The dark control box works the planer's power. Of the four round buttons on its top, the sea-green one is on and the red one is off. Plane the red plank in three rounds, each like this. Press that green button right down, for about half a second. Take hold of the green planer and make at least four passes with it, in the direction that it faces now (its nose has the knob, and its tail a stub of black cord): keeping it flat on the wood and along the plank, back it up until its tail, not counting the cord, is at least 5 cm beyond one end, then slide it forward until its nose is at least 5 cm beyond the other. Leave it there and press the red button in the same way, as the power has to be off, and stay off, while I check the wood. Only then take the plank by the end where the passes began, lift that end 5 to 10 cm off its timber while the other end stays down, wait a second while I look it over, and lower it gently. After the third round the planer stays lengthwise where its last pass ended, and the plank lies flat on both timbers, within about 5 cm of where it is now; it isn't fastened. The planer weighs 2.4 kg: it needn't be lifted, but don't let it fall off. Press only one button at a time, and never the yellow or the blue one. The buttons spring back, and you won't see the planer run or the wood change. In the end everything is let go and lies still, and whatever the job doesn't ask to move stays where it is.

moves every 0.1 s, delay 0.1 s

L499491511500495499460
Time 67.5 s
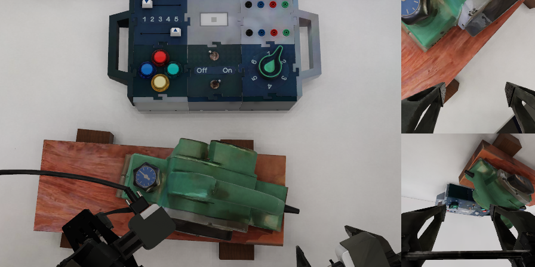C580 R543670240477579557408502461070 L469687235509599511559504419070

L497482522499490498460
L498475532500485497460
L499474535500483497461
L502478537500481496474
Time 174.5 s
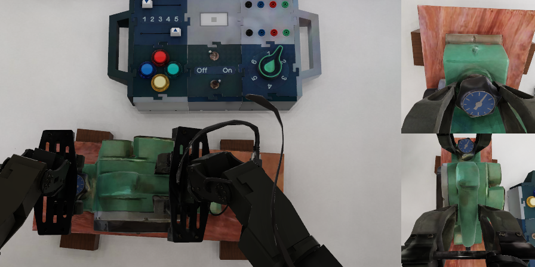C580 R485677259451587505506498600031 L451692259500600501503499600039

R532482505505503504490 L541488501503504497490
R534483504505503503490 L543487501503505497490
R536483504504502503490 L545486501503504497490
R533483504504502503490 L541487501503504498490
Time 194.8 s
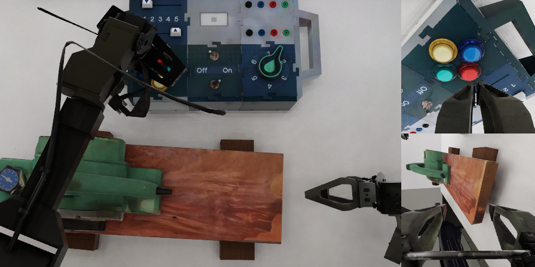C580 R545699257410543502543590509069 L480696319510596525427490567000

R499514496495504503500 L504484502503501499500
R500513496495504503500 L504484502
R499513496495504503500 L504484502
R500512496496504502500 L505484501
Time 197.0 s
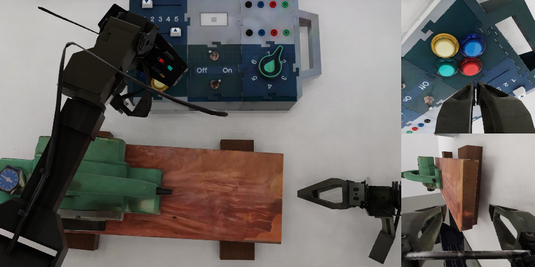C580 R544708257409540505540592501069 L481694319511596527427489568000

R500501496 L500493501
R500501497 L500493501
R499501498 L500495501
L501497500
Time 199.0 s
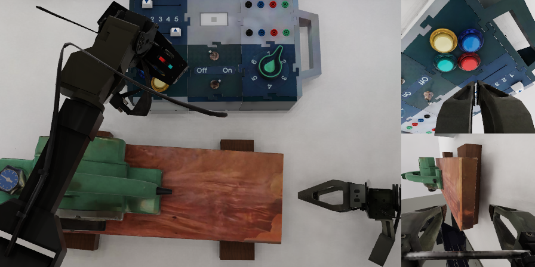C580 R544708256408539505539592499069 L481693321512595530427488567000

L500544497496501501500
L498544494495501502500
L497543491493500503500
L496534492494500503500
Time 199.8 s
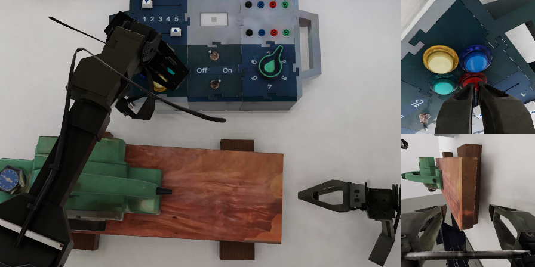C580 R544708256408539505539592499069 L482703321512595528428489568000

L499481497
L499469499
L500462500
L501461495
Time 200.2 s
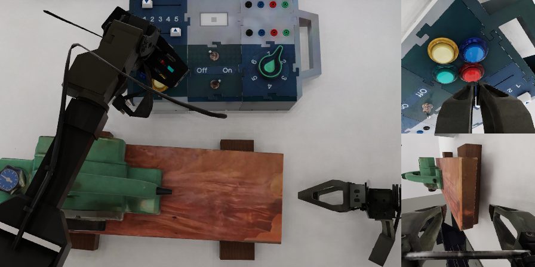C580 R544708256408539505539592499069 L481694320511596527428489568000

L502462491
L505464484499499500500
L507468478
L509473472497500500500
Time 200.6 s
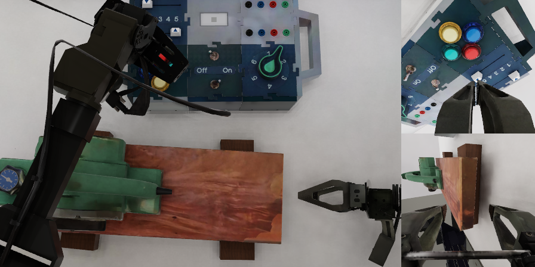C580 R544708256408539505539592499069 L483681316512596527428489568000

L509476470496500500500
L504487480497499500500
L501498490
L499506496
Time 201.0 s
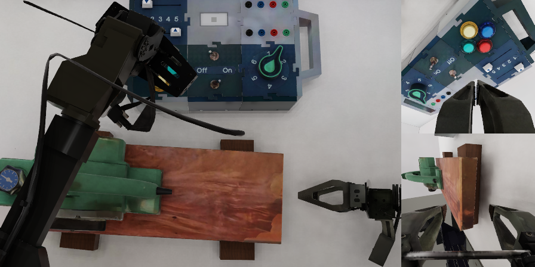C580 R544708256408539505539592499069 L485673309512596526428491569000

L499507497
L498506498
L499505499
L499505498
L499505499
L499505499
L499505499
L499505499
L499505499
L499505499
L499505499
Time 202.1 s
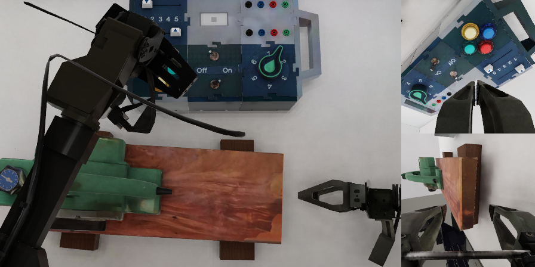C580 R544708256408539505539592499069 L485673309512596525428491569000

L499505499
L500505499
R491503498 L500505499
R482507498 L499504499
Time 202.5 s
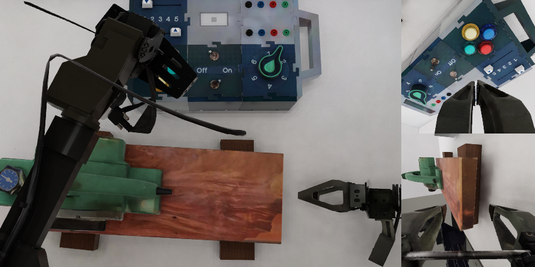C580 R544708256408539506539592498069 L485673309512596525427491568000

R474509497 L500505499
R470509496 L499503500
R469508497 L500503500
R470507498
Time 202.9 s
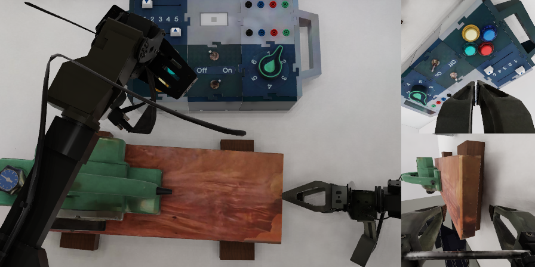C580 R535710256408539506539592499069 L485674309512596525427491568000

R480505499500499500460 L499503500
R490503498499499500460 L500503500
R496502498499499500460 L499503500
R497500498500499500460
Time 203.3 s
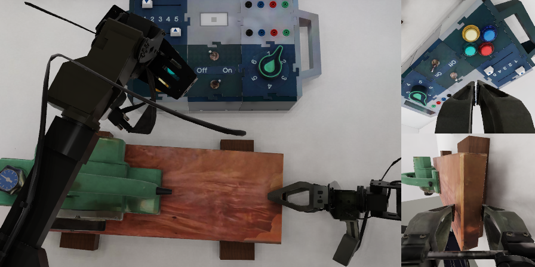C580 R531712256408540506540592499041 L485674309511596525427491568000

R497500498500499500460
R497500498500499500460 L500502501
R496496498500499499490
R496493498499499498490 L500502500
R496485499499499496490
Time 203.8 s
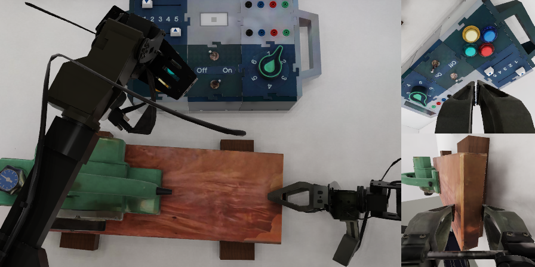C580 R531712255409540506540592498041 L485674308511596524427491568000

R495478500500499494490
R494472500501499493490
R493469500501499492490 L500502501
R492469501501498492490
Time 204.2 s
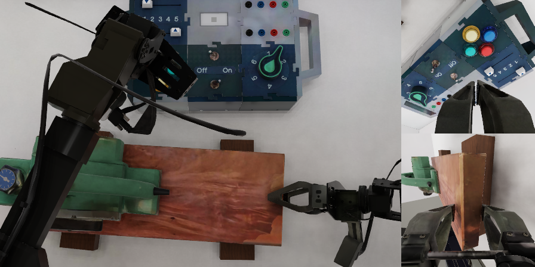C580 R531705255412548505548588496041 L485674308511596524427491568000

R491469501501498492490
R491472501502499493490
R491476501502498494490
R493481502502499496490
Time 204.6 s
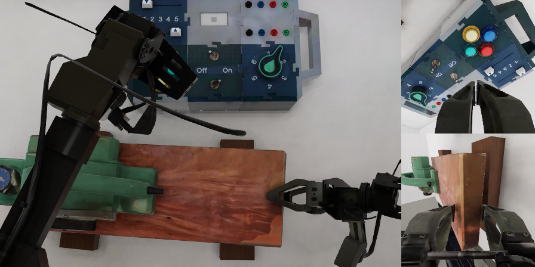C580 R529697255417555505555583495041 L485674308511596524427491568000

R493485502502498497490
R494489502502498498490
R495491502503498499490
R495493502503498500490
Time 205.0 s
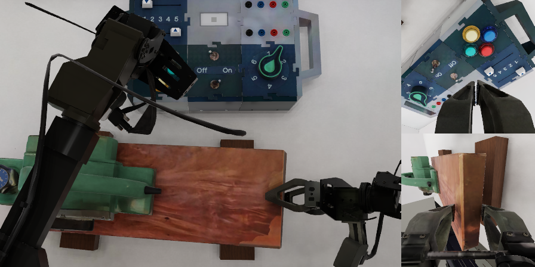C580 R529695255418557505557582495041 L485674308511596524427491568000

R495493503503498500490
R495493503503498500490
R495493502503498500490
R495493503503498500490
R495493502503498500490
R495493503503498500490
R495493503503498500490
R495493503503498500490
R495493503503498500490
R495493503503498500490
R495493503503498500490
R495493502503498500490
R495494503503498500490
R495494502503498500490
R495494502503498500490
R496494503503498500490
R495494502503498500490
R495494503503498500490
R495494503503498500490
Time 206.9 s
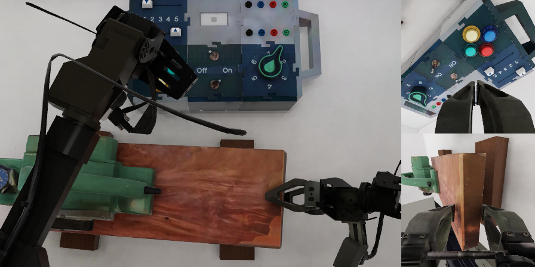C580 R529695255418558505557582495041 L485674309511596524427492568000

R496494503503498500490
R496494502503498500490
R496494503503498500490
R496494503503498500490
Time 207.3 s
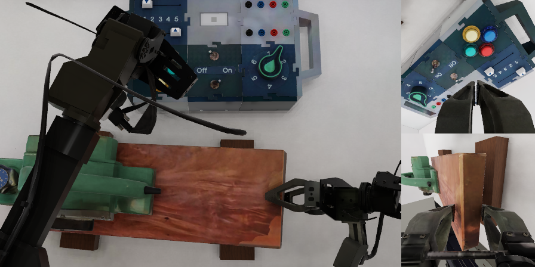C580 R529695255418558505557582495041 L485674309511596524427492568000

R495494502503498500490
R496494503503498500490
R496494503503498500490
R495494502503498500490
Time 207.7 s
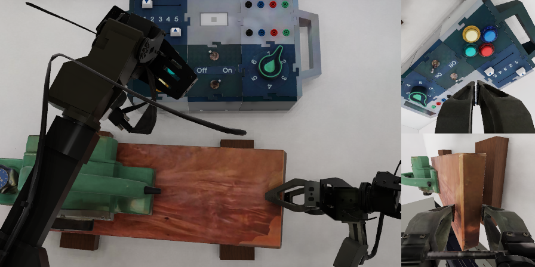C580 R529695255418558505557582495041 L485674309511596524427492568000

R497500503503498502490
R499505503503499504490
R502514504503499506490
R505521503502499508490
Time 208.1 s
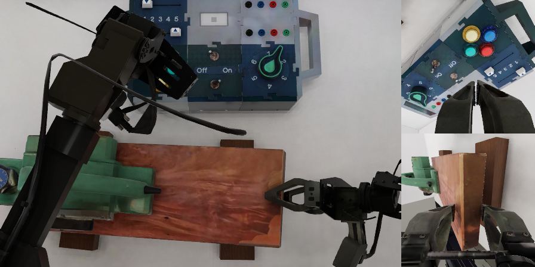C580 R529697255417555505555583496041 L485674309511596524427492568000

R507524503502499509490
R507523503502499509490
R505521503502499508490
R505519504502500507490
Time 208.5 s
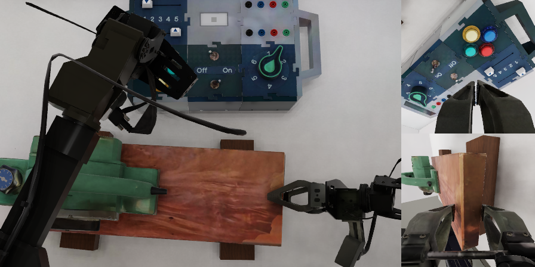C580 R531706255412547505547588497041 L485674309511596524427492568000

R504516504502500506490
R504514503502500506490
R503511504502500505490
R503509504502500505490
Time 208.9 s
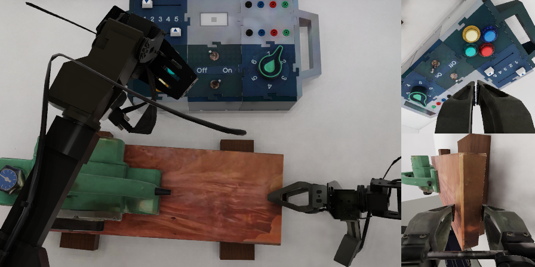C580 R531712255409541504541591497041 L485674309511596524427492568000

R502506503502500503490
R502506503
R502506503501500501531
R502505503501500500531
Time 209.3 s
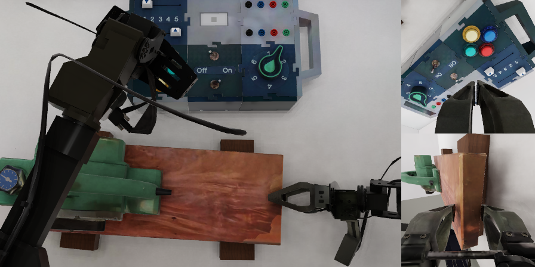C580 R531712255408538504538593499043 L485674309511596524427492568000

R502505502500501500526
R502504501500501500507
R502503501
R501503499
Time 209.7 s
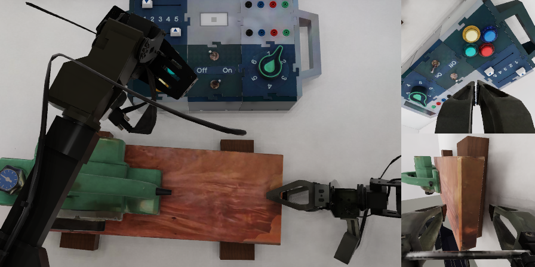C580 R531712256408538505538593499069 L485674309511596524427492568000

R502503500
R514500499 L501507504
R525497497 L504512508
R534493497 L505518511
R537490498 L505519511
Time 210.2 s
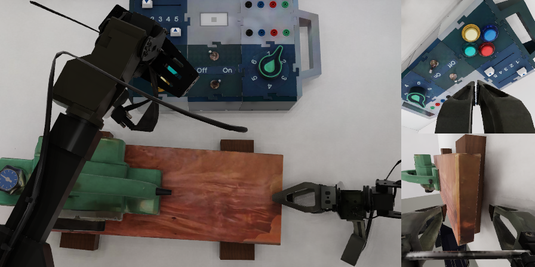C580 R537712255407538504538593498069 L486677311511596524427492568000

R532482499 L504520510
R527477499500501499500 L503520509
R517474500 L503519506
R510474501 L502517504
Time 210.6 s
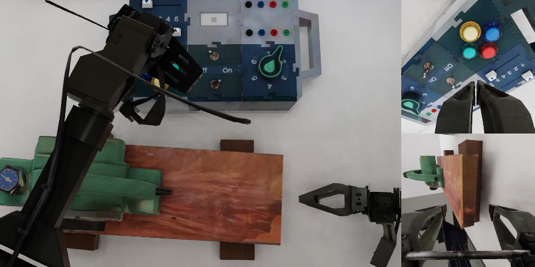C580 R546705254408538505538592498069 L487684313511596524427492568000

R505478500 L501514503
R503486499 L500510501
R503489498500501499500 L499510500
R503490498 L499511499
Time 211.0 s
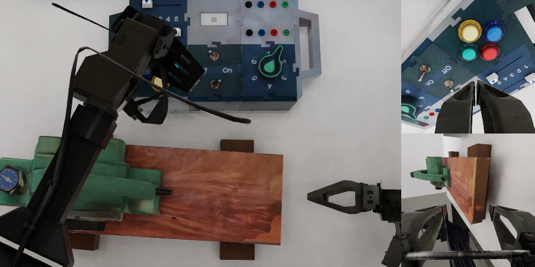C580 R546699255408539505539592499069 L488687315512596525427491568000

R502489498 L499511498
R502491499 L499510498
R502492499 L499510498
R502493499 L499509498
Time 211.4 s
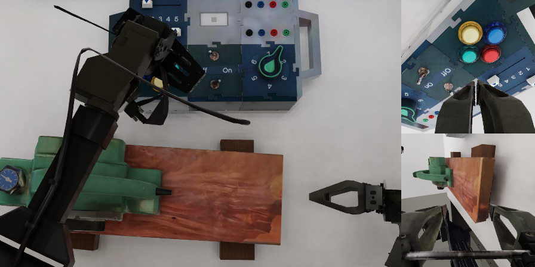C580 R546696255408539506539592499069 L488689315512596525427491568000

R502494498 L498510498
R502493498 L498510498
R502495499 L498508498
R503497499 L498508498
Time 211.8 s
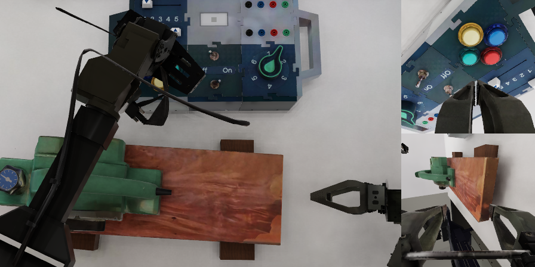C580 R546694255408539506539592499069 L488690315512596525427491568000

R502499499 L498506498
R502499499 L498506498
R502499499 L499505498
R502500499 L499504498
R502500499 L499505498
R502500499 L499505498
R502500499 L499505498
R502500499 L499505498
R502500499 L498505498
R502499500 L499504498
L499502499
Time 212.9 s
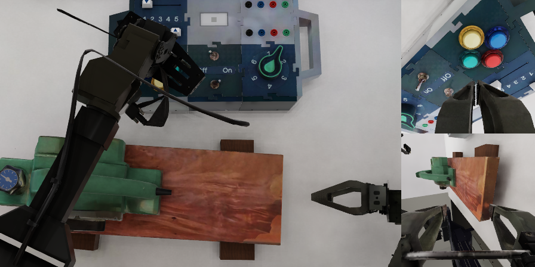C580 R547693255408539506539592498069 L488691314512596525427491568000

L499502499
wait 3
L499516499498500501500
L499531498497499502500
L498527498497499502500
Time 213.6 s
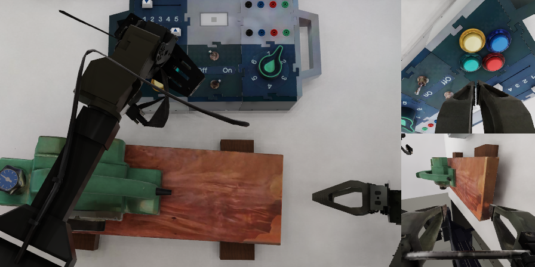C580 R547693254408539506539592498069 L487696314511597523427492568000

L499522499
L500519500
L499521499499500501500
L498521498498500501500
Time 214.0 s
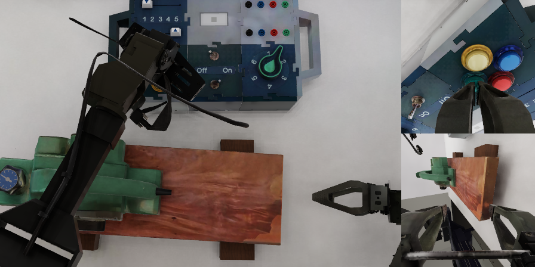C580 R547693254408539506539592498069 L487703314510597522427493568000

L498517497
L498520496497500502500
L497519496497500502500
L496518495497500502500
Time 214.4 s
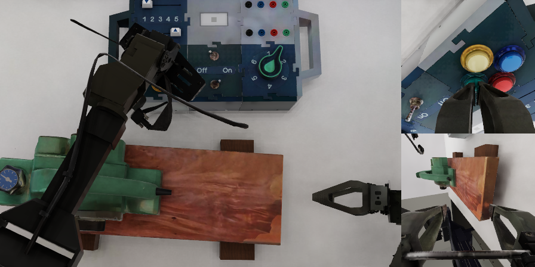C580 R547693254408539506539592498069 L488703314511597522427492568000

L498507497498500501500
L499500499500500500500
L499490499
L499480498
L498467499499501501500
L499454502500503500500
R494488500506495497500 L500446502502504500500
R488478500511490494500 L498445502502505500500
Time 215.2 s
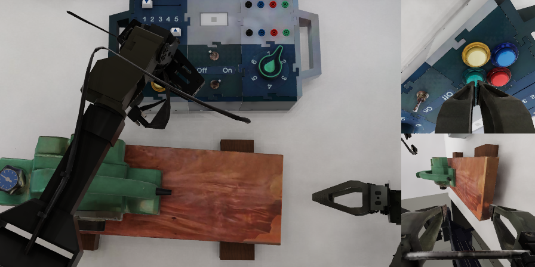C580 R547692254409540506540592500069 L487696313509598518429494570000

R484470501515486492500 L490446498502507500540
R481468501516484491500 L482450494502508500540
R478469502517484491500 L473457490502509500540
R475471502517484491500 L466467487501509501540
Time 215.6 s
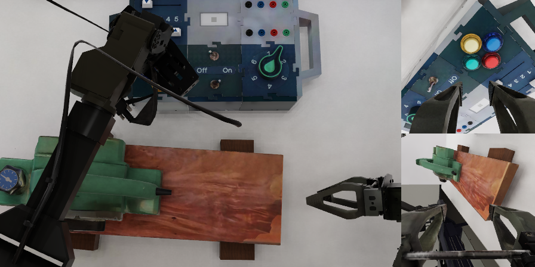C580 R542682254412548499547585523069 L483683310509598516437493577042

R471474503517484492500 L463474485500509501528
R468477504516484492500 L464477484500510501513
R464481505516485492500 L464481483500510501500
R462483505516486492500 L464484483500510502500
